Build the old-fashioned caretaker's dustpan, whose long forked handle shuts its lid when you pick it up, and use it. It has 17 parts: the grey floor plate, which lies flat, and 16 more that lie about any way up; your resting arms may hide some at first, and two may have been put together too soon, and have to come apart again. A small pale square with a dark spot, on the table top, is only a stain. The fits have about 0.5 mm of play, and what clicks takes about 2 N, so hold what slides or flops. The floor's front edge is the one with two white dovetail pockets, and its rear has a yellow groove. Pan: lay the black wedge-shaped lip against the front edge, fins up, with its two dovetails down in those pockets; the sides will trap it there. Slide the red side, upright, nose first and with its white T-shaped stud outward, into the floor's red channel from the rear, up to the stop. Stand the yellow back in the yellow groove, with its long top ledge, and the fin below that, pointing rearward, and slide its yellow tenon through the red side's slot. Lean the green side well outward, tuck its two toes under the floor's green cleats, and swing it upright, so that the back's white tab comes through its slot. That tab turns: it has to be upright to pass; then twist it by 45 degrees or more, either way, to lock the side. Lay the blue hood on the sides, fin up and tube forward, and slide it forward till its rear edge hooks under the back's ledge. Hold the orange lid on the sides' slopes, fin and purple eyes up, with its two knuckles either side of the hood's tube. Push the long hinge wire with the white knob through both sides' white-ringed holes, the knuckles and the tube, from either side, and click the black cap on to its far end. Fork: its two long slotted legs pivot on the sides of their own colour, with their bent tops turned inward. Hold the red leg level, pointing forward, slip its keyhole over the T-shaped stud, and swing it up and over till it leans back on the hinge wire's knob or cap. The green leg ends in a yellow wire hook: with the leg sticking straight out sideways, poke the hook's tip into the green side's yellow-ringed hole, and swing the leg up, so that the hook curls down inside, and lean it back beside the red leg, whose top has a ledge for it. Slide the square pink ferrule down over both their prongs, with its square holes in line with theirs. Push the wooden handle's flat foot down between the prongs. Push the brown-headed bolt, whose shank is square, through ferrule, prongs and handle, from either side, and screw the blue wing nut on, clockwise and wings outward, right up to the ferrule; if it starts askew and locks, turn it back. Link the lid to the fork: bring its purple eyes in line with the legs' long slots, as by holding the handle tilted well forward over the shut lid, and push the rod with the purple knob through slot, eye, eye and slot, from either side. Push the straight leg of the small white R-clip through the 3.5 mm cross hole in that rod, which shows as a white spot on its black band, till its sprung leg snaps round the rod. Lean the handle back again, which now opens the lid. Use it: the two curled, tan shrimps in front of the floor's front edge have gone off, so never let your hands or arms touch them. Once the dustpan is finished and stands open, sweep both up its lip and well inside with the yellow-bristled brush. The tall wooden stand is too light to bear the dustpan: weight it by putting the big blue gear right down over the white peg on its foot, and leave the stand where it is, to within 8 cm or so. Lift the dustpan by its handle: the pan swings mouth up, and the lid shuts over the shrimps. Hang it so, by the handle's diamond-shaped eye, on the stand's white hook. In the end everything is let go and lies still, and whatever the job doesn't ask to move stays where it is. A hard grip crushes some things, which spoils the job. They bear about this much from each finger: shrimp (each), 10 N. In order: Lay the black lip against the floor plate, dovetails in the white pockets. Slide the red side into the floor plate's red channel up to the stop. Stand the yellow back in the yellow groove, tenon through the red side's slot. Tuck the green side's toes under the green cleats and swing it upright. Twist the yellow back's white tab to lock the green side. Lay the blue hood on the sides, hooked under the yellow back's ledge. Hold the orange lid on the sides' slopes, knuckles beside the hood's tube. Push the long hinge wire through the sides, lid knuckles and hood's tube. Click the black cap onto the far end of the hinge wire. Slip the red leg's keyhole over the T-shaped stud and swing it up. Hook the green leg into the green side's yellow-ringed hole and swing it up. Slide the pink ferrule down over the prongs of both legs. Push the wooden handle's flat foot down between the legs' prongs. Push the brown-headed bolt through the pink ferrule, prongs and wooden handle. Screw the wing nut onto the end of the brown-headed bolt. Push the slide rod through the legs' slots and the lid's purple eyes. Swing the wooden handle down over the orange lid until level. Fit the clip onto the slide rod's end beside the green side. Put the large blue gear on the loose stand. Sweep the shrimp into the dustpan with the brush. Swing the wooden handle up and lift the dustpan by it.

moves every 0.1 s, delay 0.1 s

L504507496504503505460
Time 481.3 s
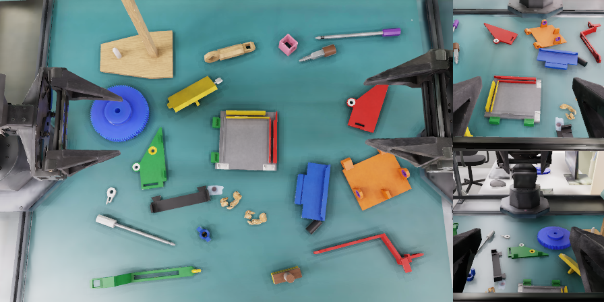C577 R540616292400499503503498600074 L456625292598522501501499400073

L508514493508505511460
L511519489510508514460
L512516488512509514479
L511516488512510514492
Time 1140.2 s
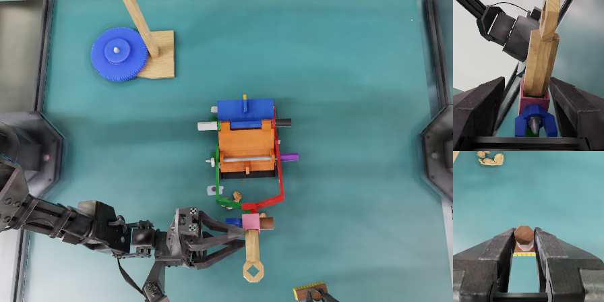C577 R530663229486571569598499522014 L499664252600501500499590455035

L510505498
L510505498
L511504499
L508505500
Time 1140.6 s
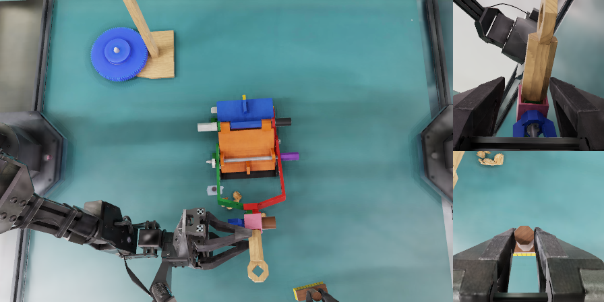C577 R530663229486571569598499522014 L502664251600501499499590455035

L505505500
L503505500
L503505500
L502504499
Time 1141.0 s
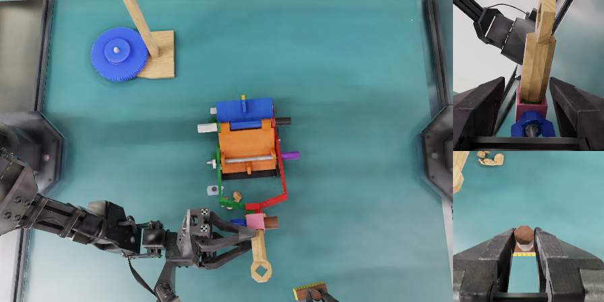C577 R530663229486571569598499522014 L503665251600501499498590456035

L501502500
hold
hold
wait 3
L500501500501500500465
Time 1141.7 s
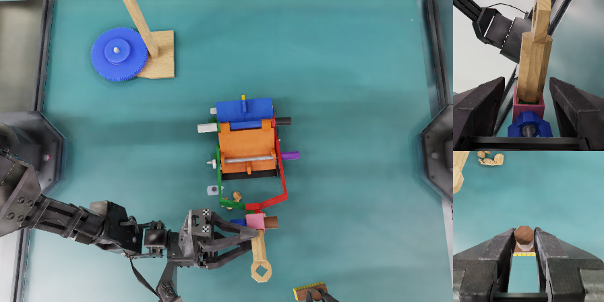C577 R530663229486571569598499522014 L504665251600502499498590457035

L500501500501500500465
L500500500500500500480
L500499500500500499480
L500499500500500499480
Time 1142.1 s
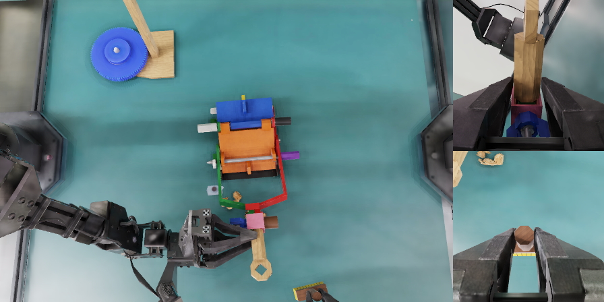C577 R530663229486571569598499522014 L504665251600502499498590457021

hold
hold
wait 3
L500489505493500500490
L499479510487500500490
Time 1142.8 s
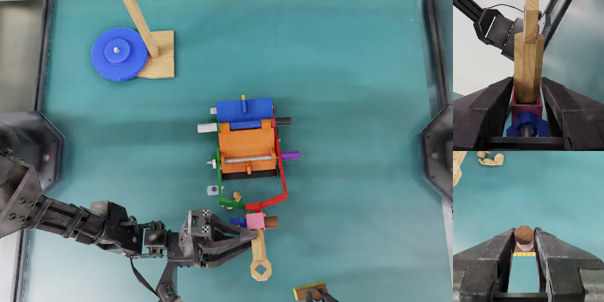C577 R530663229486571569598499522014 L504665251600501499499590456021

L498470516482500500490
L498465520480500499490
L497466524479500499490
L497467526480500499490
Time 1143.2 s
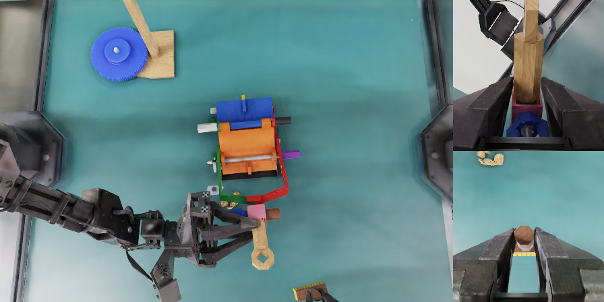C577 R530663229486571569598499522014 L504656256600500499499578438021

L497470527480500500490
L497472529480500500490
L496474531480500500490
L496476531481500500490
